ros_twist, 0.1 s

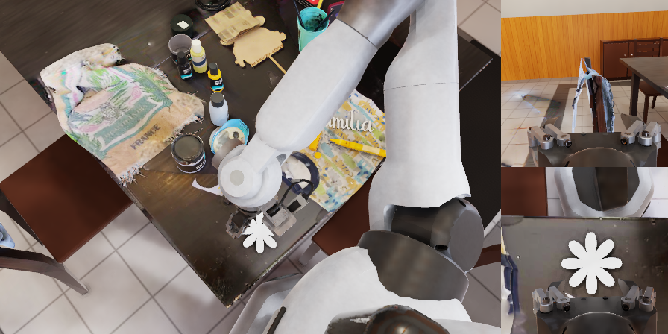R 245 -174 30, -1 0 -100, 25 97 0, 81. L 538 329 180, 93 -27 -25, -28 -96 0, 90. Camera 137 9 876, 20 -32 -93, -85 -52 0

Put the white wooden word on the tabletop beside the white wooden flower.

right_twist: {linear: {x: 0.001, y: 0.000, z: 0.017}, angular: {x: 0.06, y: -0.01, z: 0.06}}
right_gripper: {position: 0.074}
left_twist: {linear: {x: 0.000, y: 0.000, z: 0.000}, angular: {x: 0.00, y: 0.00, z: 0.00}}
left_gripper: {position: 0.090}
